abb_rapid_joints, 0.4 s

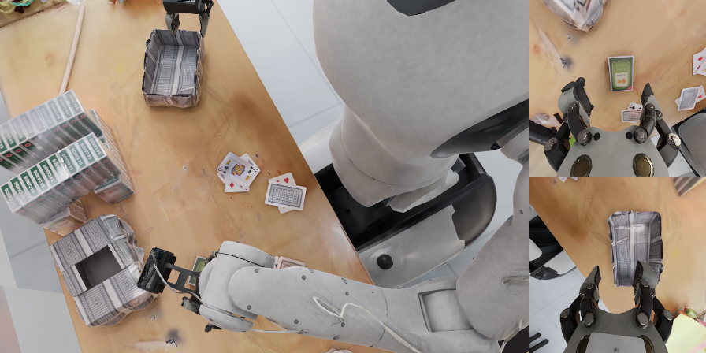R joints -163 -39 150 -116 -53 -57 18, 198 -431 134, 32 44 -84, 83 -56 2, 61. L joints 61 -73 -55 -102 59 -7 -87, 399 79 92, 21 -25 -95, -72 -70 2, 88. Camera 336 195 852, -16 -31 -94, -88 47 0
T_ROB_R: MoveAbsJ [-163.0,-38.9,150.0,-115.9,-53.2,-57.1,17.6], vmax, fine, tool0;
T_ROB_R: g_MoveTo 60.6;
T_ROB_L: MoveAbsJ [61.2,-72.8,-54.8,-101.7,59.5,-7.2,-86.9], vmax, fine, tool0;
T_ROB_L: g_MoveTo 88.1;

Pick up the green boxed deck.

T_ROB_R: MoveAbsJ [-163.9,-36.3,147.7,-113.8,-57.5,-57.0,14.1], vmax, fine, tool0;
T_ROB_R: g_MoveTo 54.4;
T_ROB_L: MoveAbsJ [56.9,-70.9,-48.3,-98.0,56.2,-4.7,-84.3], vmax, fine, tool0;
T_ROB_L: g_MoveTo 87.9;
